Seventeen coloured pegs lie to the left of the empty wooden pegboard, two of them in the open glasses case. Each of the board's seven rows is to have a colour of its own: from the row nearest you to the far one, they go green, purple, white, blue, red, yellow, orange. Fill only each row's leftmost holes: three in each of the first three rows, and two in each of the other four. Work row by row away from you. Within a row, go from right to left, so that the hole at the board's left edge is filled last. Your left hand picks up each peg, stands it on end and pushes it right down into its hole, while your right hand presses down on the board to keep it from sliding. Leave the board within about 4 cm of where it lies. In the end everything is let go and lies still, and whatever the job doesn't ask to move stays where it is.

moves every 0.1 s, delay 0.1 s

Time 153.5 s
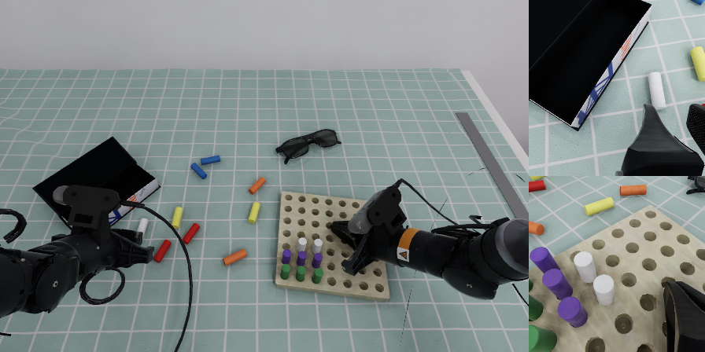C551 R532635328438555556568500574000 L445629320509574567599500487029

R501504498 L500500495510499499500
R501504498 L499502493511500499500
R501504498 L499505492511500499500
R501504498 L499504494508500499500
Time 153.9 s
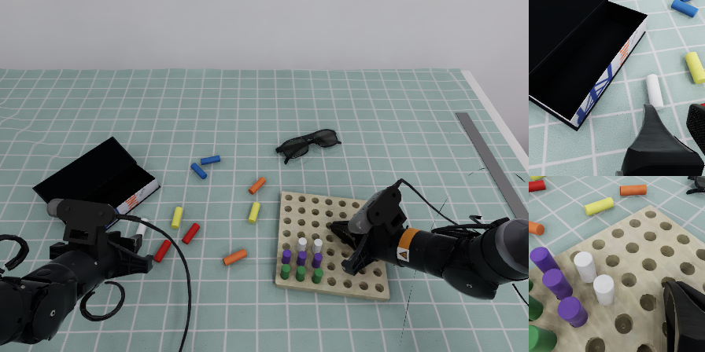C551 R532635328438555556568500574000 L445630318509565575599501487029

R501504498 L500502496504500499500
R501504498 L500500498
R501504498 L500502497
R501504498 L500502496
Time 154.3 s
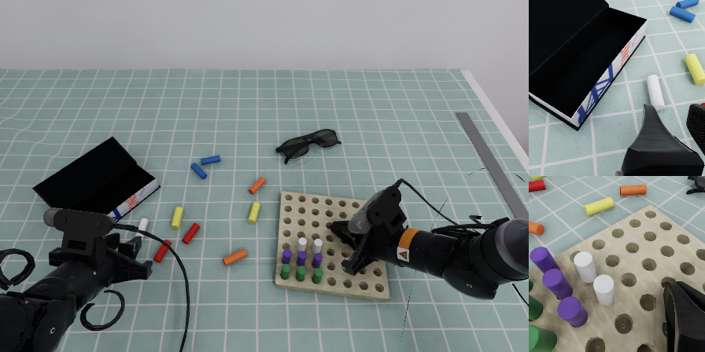C551 R532635328438555556568500574000 L445630318509562578599501487029

R501504498 L500502496
R501504498 L500502497
R501504498 L500501498
R501504498
R501504498
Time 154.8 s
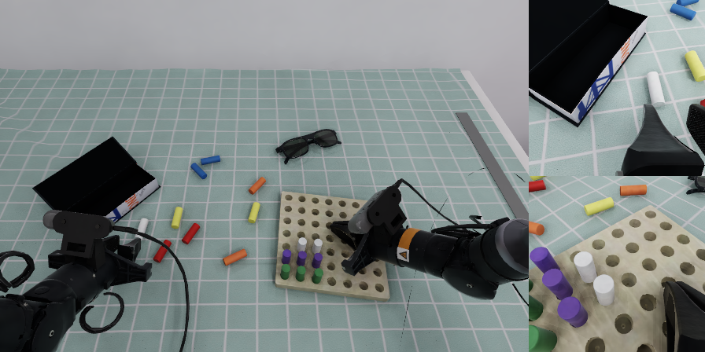C551 R532635328438555556568500574000 L445630318509562578599501487029

R501504498
R501504498
R501504498 L502505510500498500500
R501504498 L504509520499497500500
R501504498 L504512526498496500500
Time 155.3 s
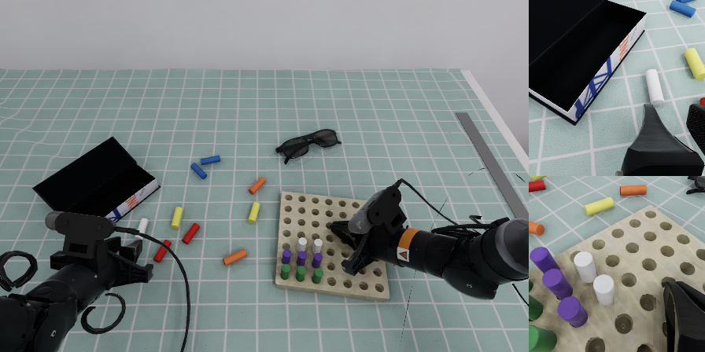C551 R532635328438555556568500574000 L446632319509564576599500488029

R501504498 L502512528498495501500
R501504498 L501513521498496501500
R501504498 L500513515498497501500
R501504498 L499508509
